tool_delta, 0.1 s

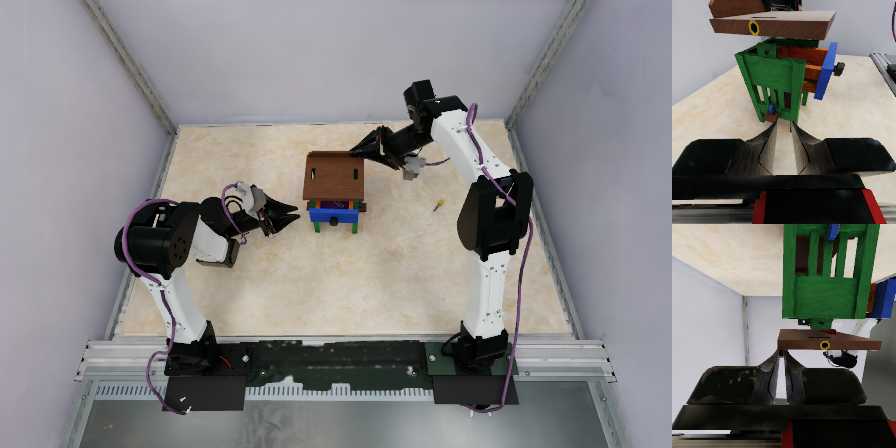R 32 641 549, -77 64 3, -4 1 -100, 6. L -132 760 458, 94 -3 35, 35 1 -94, 22. Camera 862, -2 88 48, 100 3 0

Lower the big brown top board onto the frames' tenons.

R508501506499501501494 L500500500500500500501
